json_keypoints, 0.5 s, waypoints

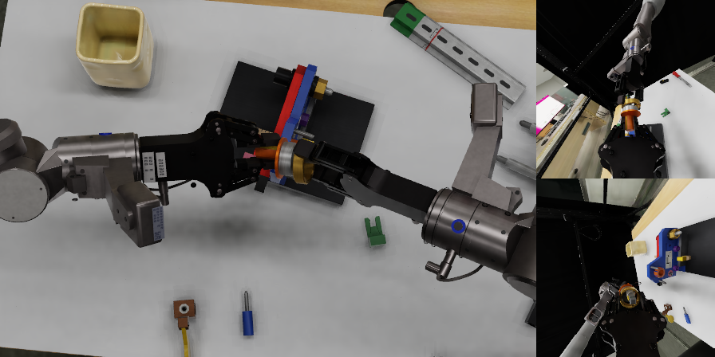R 348 -33 234, 33 89 -32, -18 -27 -95, 46. L 358 13 222, 21 -97 -15, -80 -8 -60, 18. Camera 149 -7 1087, 20 2 -98, 10 -99 0
{"right": {"points": [308.6, -139.9, 272.0, 354.3, -24.4, 264.9, 342.5, -42.3, 202.7]}, "left": {"points": [333.4, 129.0, 239.7, 342.9, 11.5, 210.5, 373.2, 14.4, 233.3]}}

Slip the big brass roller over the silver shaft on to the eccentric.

{"right": {"points": [314.9, -136.7, 279.3, 352.0, -27.0, 246.4, 347.5, -32.9, 227.8]}, "left": {"points": [333.5, 129.1, 239.3, 350.2, 12.3, 215.5, 366.1, 13.8, 227.5]}}
